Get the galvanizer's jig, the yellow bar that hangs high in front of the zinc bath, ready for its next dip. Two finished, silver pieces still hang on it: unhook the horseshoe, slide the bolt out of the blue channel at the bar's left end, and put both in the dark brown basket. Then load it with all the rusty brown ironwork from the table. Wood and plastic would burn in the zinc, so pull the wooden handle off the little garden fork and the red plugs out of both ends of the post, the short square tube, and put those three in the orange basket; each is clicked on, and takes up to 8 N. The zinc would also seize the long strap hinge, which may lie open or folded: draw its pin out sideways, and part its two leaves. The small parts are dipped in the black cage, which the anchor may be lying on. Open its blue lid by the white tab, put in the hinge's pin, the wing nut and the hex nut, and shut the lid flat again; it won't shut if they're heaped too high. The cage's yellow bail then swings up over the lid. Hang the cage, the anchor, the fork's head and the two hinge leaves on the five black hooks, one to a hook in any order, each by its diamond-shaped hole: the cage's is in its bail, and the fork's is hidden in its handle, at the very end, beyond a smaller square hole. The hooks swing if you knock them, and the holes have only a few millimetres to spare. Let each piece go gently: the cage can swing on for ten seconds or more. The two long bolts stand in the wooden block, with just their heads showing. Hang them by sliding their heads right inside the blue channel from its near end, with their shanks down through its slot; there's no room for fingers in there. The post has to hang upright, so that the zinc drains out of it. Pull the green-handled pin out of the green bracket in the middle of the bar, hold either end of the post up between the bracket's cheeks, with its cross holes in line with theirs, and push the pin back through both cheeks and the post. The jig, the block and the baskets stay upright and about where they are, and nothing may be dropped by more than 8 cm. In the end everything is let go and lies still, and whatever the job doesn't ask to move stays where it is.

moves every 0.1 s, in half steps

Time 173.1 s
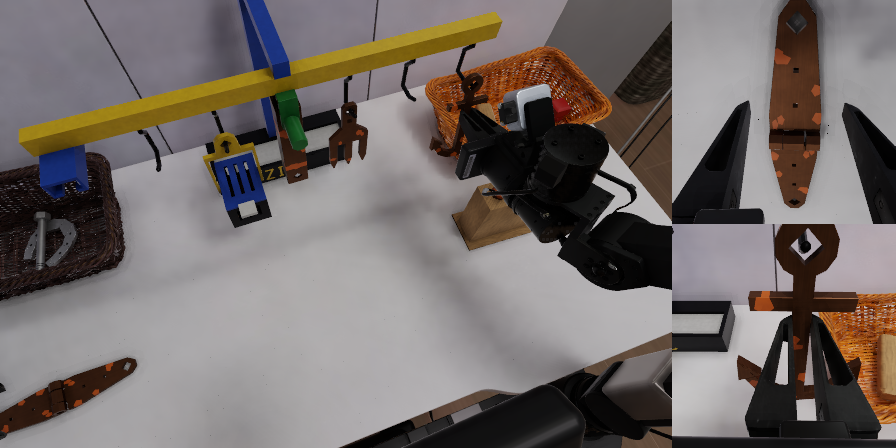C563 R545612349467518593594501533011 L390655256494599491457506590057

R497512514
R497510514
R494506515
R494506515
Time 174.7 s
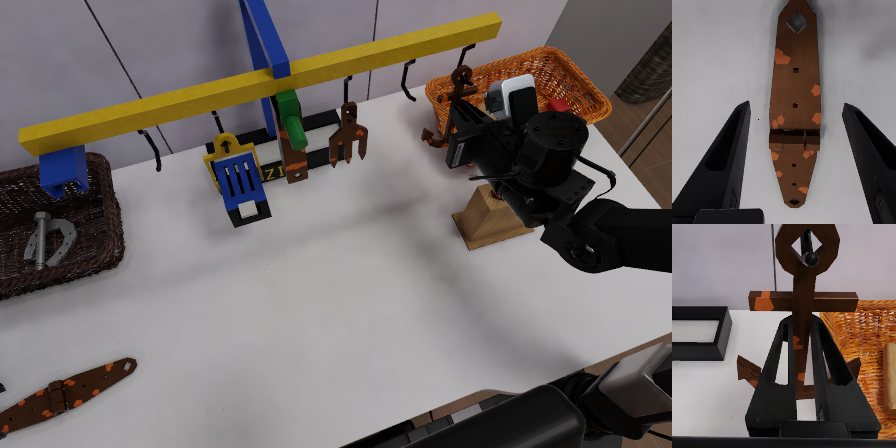C563 R543614354467518593594501533010 L390655256494599491457506590057

R500506500
R500506500500498500507
R500506500
R503506499500500500514
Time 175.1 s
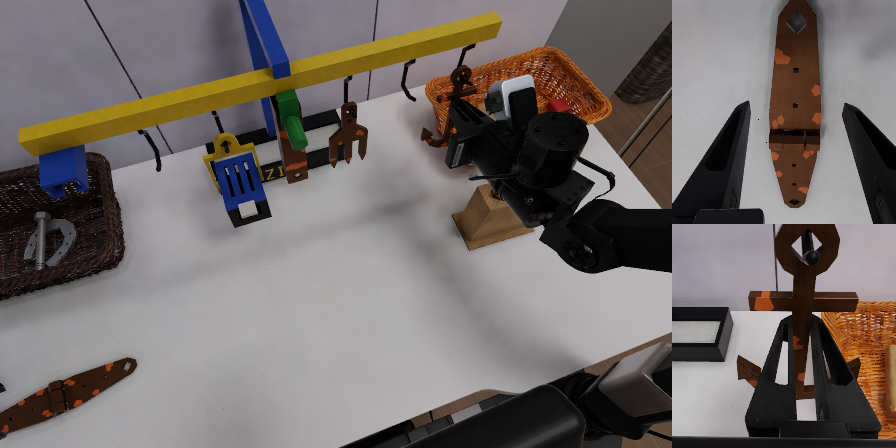C563 R543614354466517593594501534011 L390655256494599491457506590057

R503504499
R503504499498500499496
R501504498499500497491
R500502500500500500495
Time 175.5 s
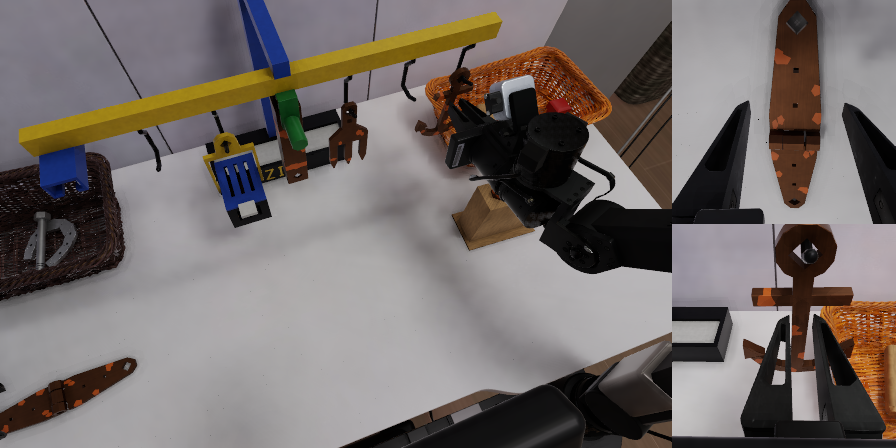C563 R543614354467517593594501534013 L390655256494599491457506590057

hold
hold
hold
R500502500500500500507
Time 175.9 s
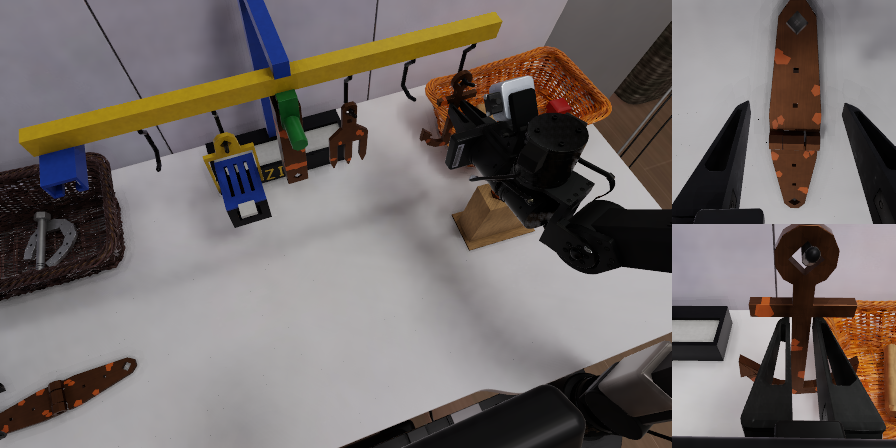C563 R543614354467517593594501534014 L390655256494599491457506590057

R500502500500500500507
R500500500500500500505
hold
hold
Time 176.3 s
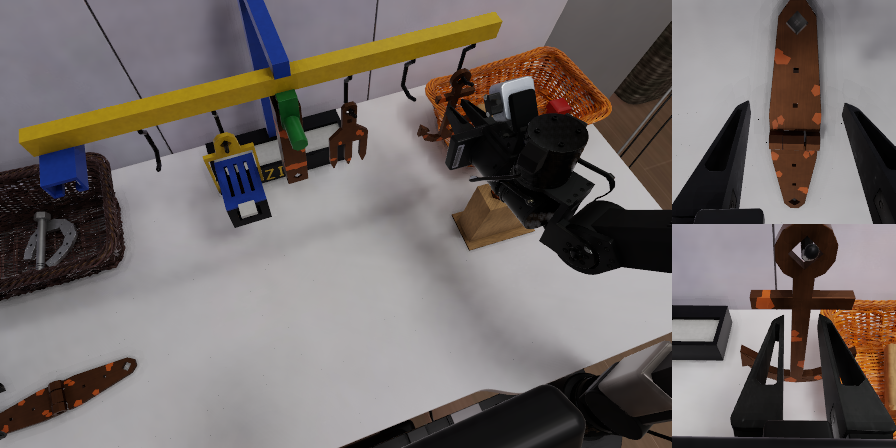C563 R544614354467517593594501534020 L390655256494599491457506590057

hold
hold
hold
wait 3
R509498476
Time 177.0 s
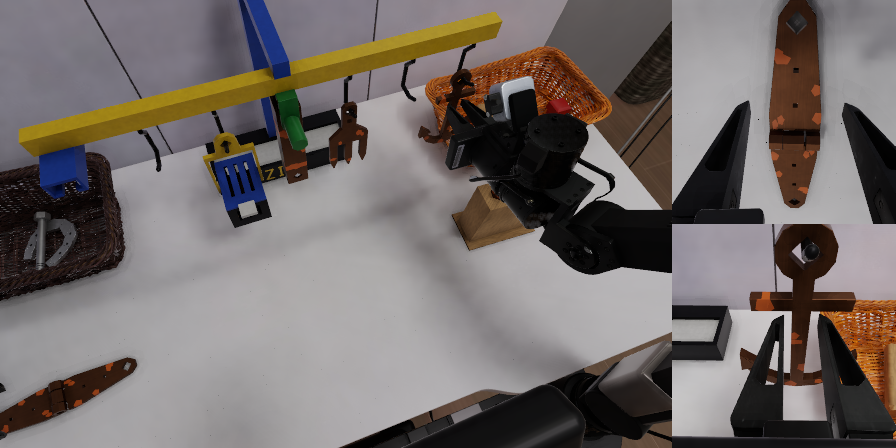C563 R544614354467517593594501534020 L390655256494599491457506590057

R517498451
R520492437
R519482434
R514484458
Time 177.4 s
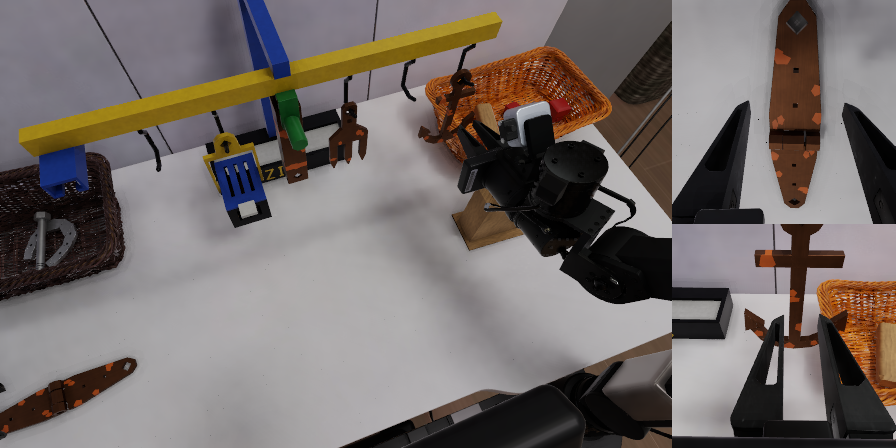C563 R547615345467519593594500534020 L390655256494599491457506590057

R505486481
R500492494
R500498496
R499498497
R499498497
R499498497
hold
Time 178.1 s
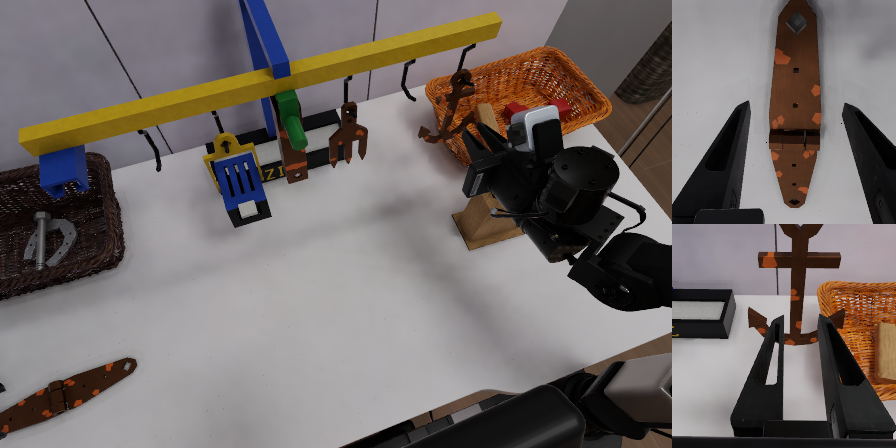C563 R548614343466518593594501534020 L390655256494599491457506590057

hold
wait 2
L500514500
L499526497501498498500
L501530496
